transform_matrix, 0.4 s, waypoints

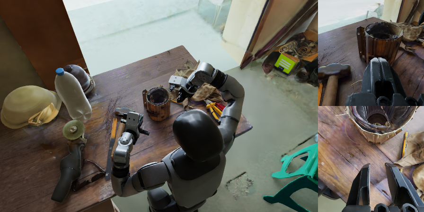R 296 -122 167, 23 28 -93, 72 -69 -3, 21. L 286 69 163, 69 -68 -26, -70 -72 1, 0. Camera -216 217 973, 52 -24 -82, -42 -91 0
right matrix: 0.650 0.724 0.232 0.296 0.666 -0.689 0.285 -0.122 0.366 -0.031 -0.930 0.167; gripper: 0.021
left matrix: 0.192 -0.699 0.689 0.286 -0.178 -0.715 -0.676 0.069 0.965 0.008 -0.262 0.163; gripper: 0.000

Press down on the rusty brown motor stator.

right matrix: 0.699 0.694 0.172 0.318 0.666 -0.719 0.196 -0.099 0.260 -0.023 -0.965 0.173; gripper: 0.020
left matrix: 0.172 -0.739 0.651 0.303 -0.171 -0.674 -0.719 0.040 0.970 0.012 -0.243 0.168
